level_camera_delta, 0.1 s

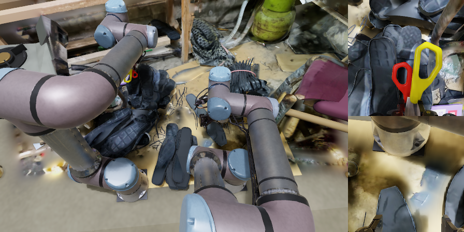R 185 789 414, 9 98 -17, -98 5 -19, 79. L -224 693 718, 0 100 -1, -99 0 -11, 19. Camera 914, -1 85 52, 100 1 0

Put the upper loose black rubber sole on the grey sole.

R399475503517526499499 L500500500500500500481
